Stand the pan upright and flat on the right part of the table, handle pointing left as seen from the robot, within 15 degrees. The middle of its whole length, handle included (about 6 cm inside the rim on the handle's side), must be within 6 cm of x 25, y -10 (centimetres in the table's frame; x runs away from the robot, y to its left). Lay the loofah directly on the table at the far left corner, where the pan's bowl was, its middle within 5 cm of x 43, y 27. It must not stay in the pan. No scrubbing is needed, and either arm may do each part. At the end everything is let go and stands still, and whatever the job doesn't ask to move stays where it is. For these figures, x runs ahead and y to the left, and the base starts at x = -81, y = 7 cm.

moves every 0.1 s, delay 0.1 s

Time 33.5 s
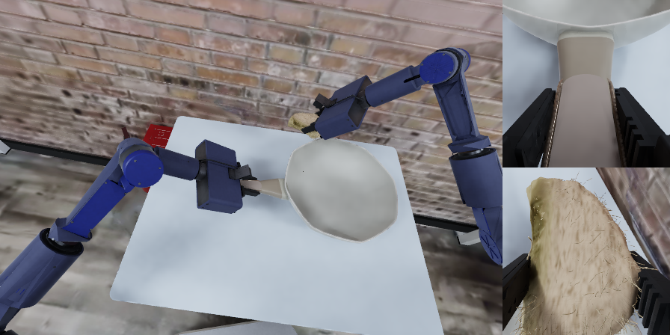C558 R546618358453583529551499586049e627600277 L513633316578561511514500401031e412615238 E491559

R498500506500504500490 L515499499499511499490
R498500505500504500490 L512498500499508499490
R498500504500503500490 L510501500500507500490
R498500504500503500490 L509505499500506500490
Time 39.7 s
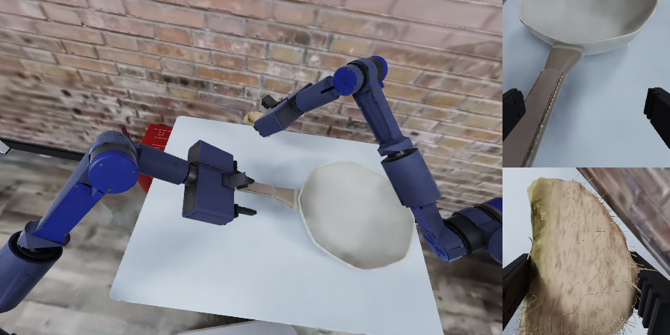C558 R516628365460583538567499574049e600602279 L509623304577563506507501400069e407616237 E491559

R486505501500501500490 L491497490500496499500
R486505501 L491497491500496499500
R490503500 L493498494500497500500
R490503500 L493497493500497500500
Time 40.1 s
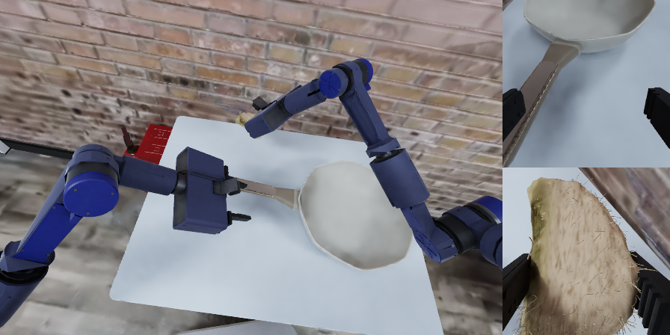C558 R511630365460583538568499573049e596602279 L506622301577563510512501401069e404619233 E491559

R488504501 L492495492500496500500
R486505500 L490496491500496500500
R486505500500501500490 L490496491500496500500
R487505501 L491497491500496500500
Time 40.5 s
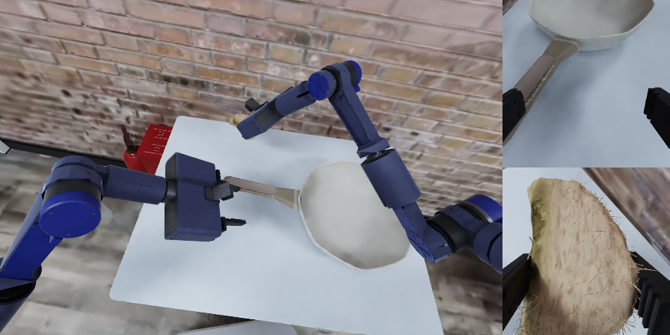C558 R506632366460583539568499573049e592602279 L502619297577562514518500402069e402621229 E491559

R487505501 L491496491500496500500
R487505500 L491496491500496500500
R490503500 L493498494
R490504500500501500490 L493498494500497500500
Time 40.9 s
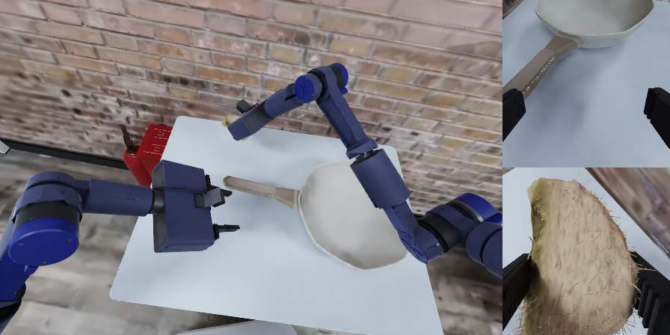C558 R500634366460583539569499573049e587601279 L499618294576562519524501403069e400624224 E491559

R488505501 L493496493500496500500e501506488
R486505501 L492496492500497500500
R486504501 L492497492500497499500
R486504500 L492497492500496499500
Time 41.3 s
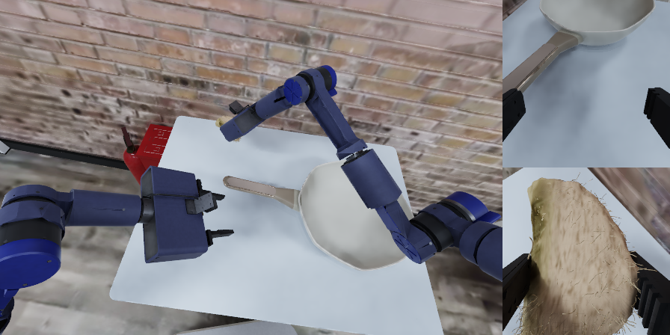C558 R496636366461583539570499572049e583600278 L496616291575562522528501404069e400626220 E491559

R486505500 L492497492500496500500
R486505500500501500490 L492496492500497500500
R490503500 L494497494
R490504501 L496499496500498500500
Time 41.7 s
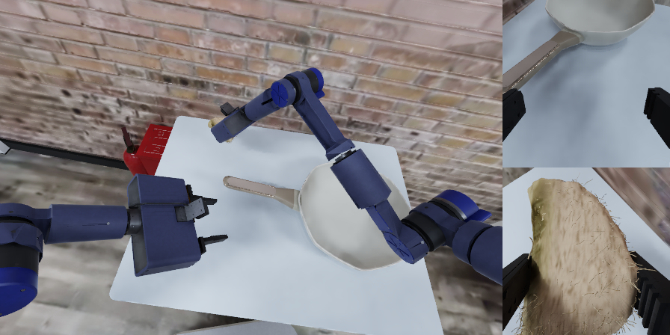C558 R490638366461583539570499571049e579599278 L492614288574562526533500406069e399627216 E491559

R489506501 L497499497
R488507500 L496499496500498500500
R487507500 L496498496
R487507501500501500490 L496498497500498500500
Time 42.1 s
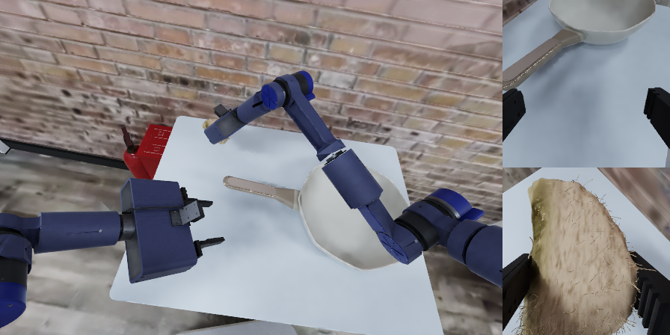C558 R485641367461583540570499571049e575598278 L491614286574561528536500407069e399628214 E491559

R487506501 L496499497
R487506500 L497499496500499500500
R491505500 L498499497
R493507500
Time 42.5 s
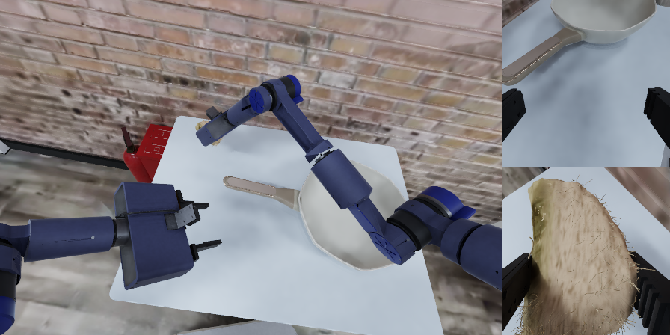C558 R480643367461583540571499571049e570596277 L489613285573561530538500407069e398628213 E491559

R493510501
R492511501
R491511501
R491511500
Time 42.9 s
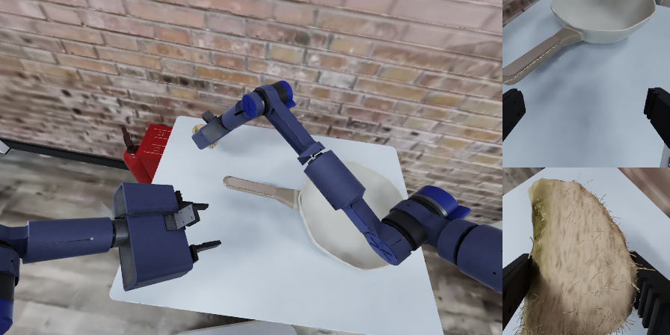C558 R477648367462583540571499571049e567595277 L489613285573561530538500407069e398628213 E491559

R492510500
R493510501
R494508501
R496508500
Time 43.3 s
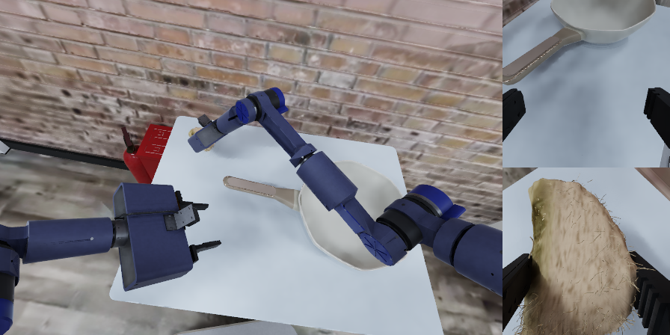C558 R474652367462583540571499571049e564594276 L489613285573561530538500407069e398628213 E491559

R497508500
R497507500
R497506500
R498506500
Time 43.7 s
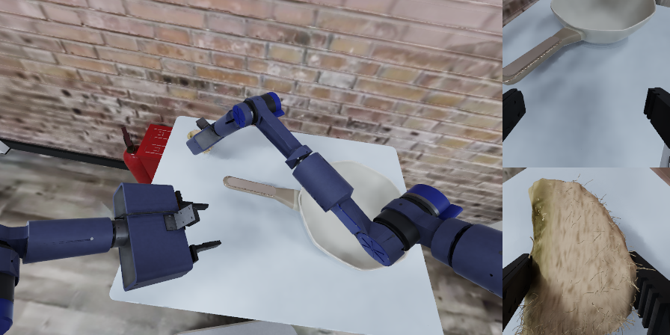C558 R473655367462583540571499571049e563593276 L489613285573561530538500407069e398628213 E491559

R498506500
R498505500
R498504500
R499504501
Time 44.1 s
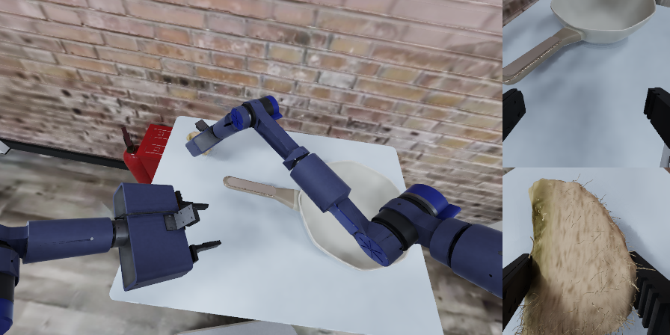C558 R472657367462583540571499571049e561592276 L489613285573561530538500407069e398628213 E491559

R499504501
R499503500
R499503500
R499503500
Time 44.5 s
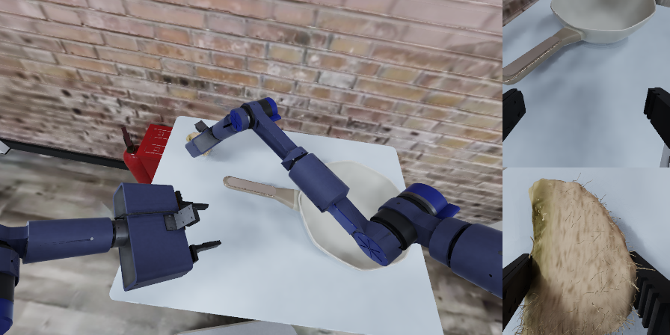C558 R471659368462583540571499571049e561592276 L489613285573561530538500407069e398628213 E491559

R499502500
R500503500
R500503500
R500503500
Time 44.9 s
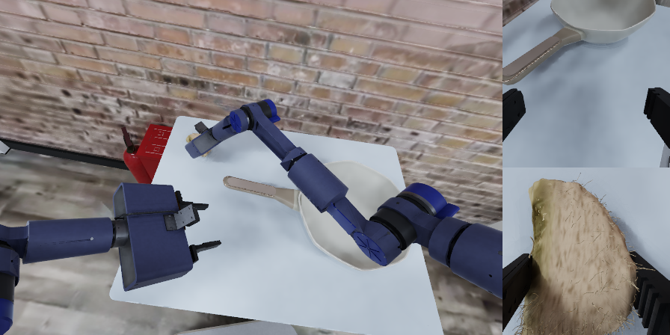C558 R471660368462583540571499571049e560591276 L489613285573561530538500407069e398628213 E491559

R500504500
R500504500
R500504500
R500502500
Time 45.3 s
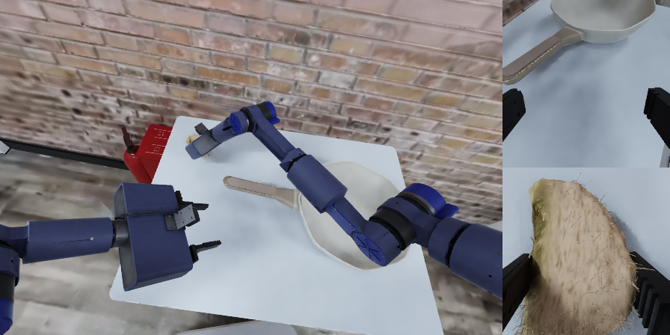C558 R471661368462583540571499571049e560591276 L489613285573561530538500407069e398628213 E491559

hold
hold
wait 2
R500500500500501500534
R500500500500501500534
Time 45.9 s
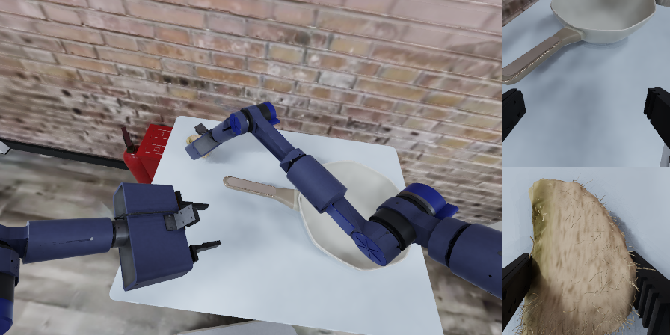C558 R471662368462583540571499570052e560591276 L489613285573561530538500407069e398628213 E491559

R500500500500500500527
R500500500500500500511
hold
hold
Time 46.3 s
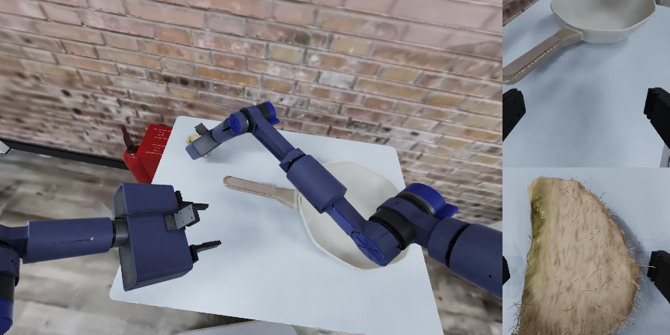C558 R471662368462583540571499570082e560591276 L489613285573561530538500407069e398628213 E491559

hold
R503495497
R506488494
R511479489
R515473485
R517467483
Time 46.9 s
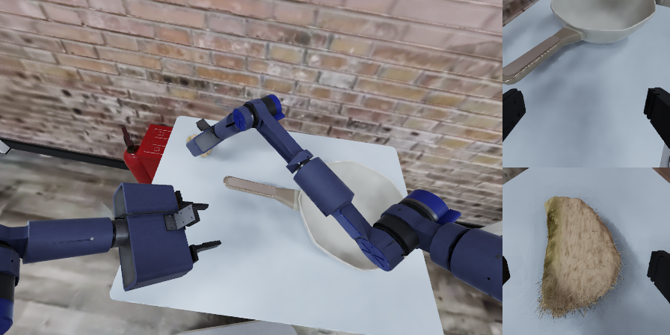C558 R474653365461583541571499570082e565596275 L489613285573561530538500407069e398628213 E491559

R519464482
R518465483
R517468484
R512477488
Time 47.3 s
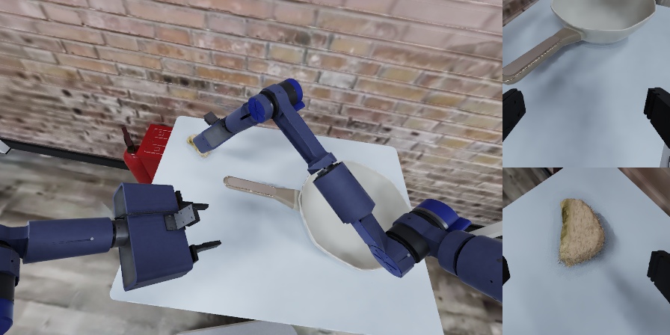C558 R481638358461583541571499570082e573602273 L489613285573561530538500407069e398628213 E491559

R508484492
R504492496
R501498499
hold
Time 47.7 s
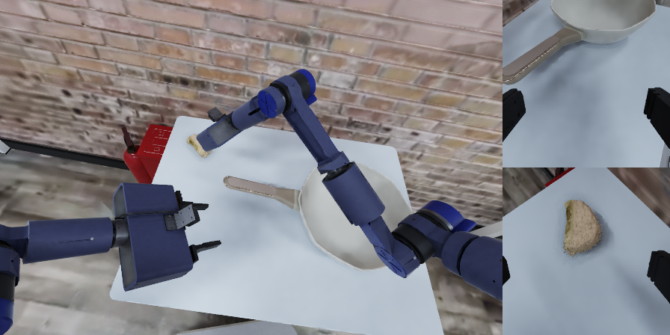C558 R484632355461582541571498570082e575603273 L489613285573561530538500407069e398628213 E491559

hold
hold
hold
hold
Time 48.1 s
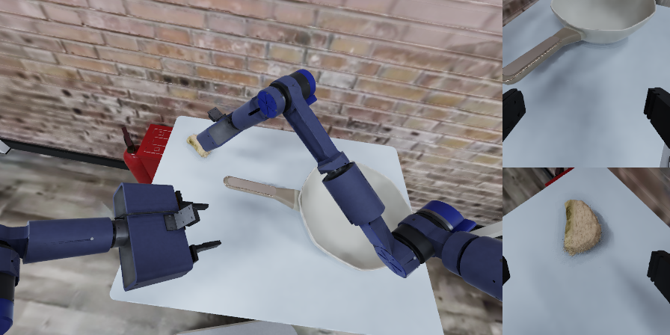C558 R484632355461582541571498570082e575603273 L489613285573561530538500407069e398628213 E491559

hold
hold
hold
hold
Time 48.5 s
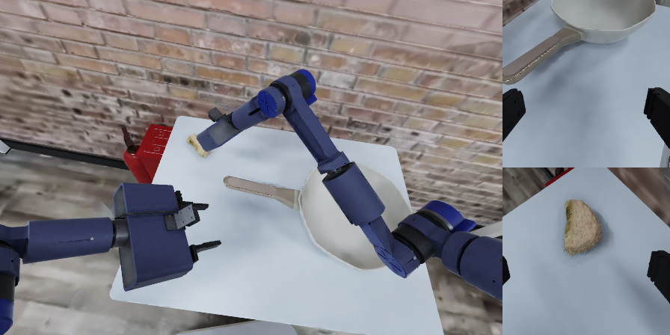C558 R484632355461582541571498570082e575603273 L489613285573561530538500407069e398628213 E491559

hold
hold
hold
hold
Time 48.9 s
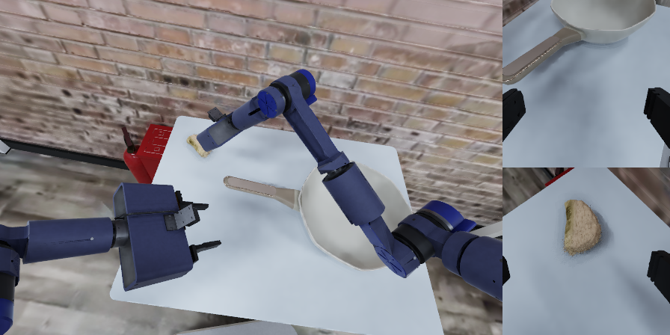C558 R484632355461582541571498570082e575603273 L489613285573561530538500407069e398628213 E491559

done
